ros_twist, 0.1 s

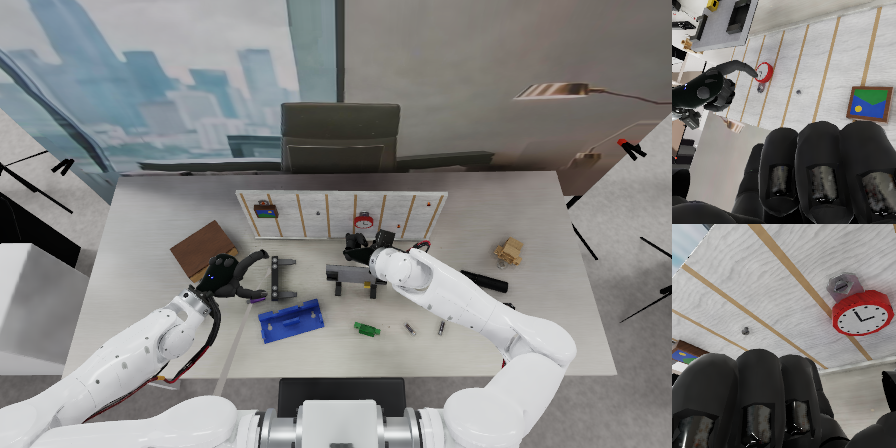R 518 -70 206, 91 -20 -37, -8 -95 31, 67, tips -44 -105 199, -31 -192 203, -19 -118 105, -9 -115 98, 5 -116 88. L 370 193 280, 4 -85 -52, 99 -5 15, 71, tips -50 106 205, -36 193 200, -13 122 113, 1 121 103, 13 122 90. Camera 22 -5 1233, 45 1 -89, -2 -100 -2

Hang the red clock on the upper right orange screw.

right_twist: {linear: {x: 0.058, y: 0.006, z: -0.044}, angular: {x: -0.38, y: -0.34, z: 0.23}}
right_gripper: {position: 0.068}
right_thumb: {thumb_x: 0.000, thumb_y: 0.000, thumb_z: 0.000}
right_index: {index_x: 0.000, index_y: 0.000, index_z: 0.000}
right_middle: {middle_x: 0.000, middle_y: 0.000, middle_z: 0.000}
right_ring: {ring_x: 0.000, ring_y: 0.000, ring_z: 0.000}
right_little: {little_x: 0.000, little_y: 0.000, little_z: 0.000}
left_twist: {linear: {x: 0.004, y: 0.007, z: -0.003}, angular: {x: 0.01, y: -0.03, z: 0.00}}
left_gripper: {position: 0.073}
left_thumb: {thumb_x: 0.000, thumb_y: 0.000, thumb_z: 0.000}
left_index: {index_x: 0.000, index_y: 0.000, index_z: 0.000}
left_middle: {middle_x: 0.000, middle_y: 0.000, middle_z: 0.000}
left_ring: {ring_x: 0.000, ring_y: 0.000, ring_z: 0.000}
left_little: {little_x: 0.000, little_y: 0.000, little_z: 0.000}
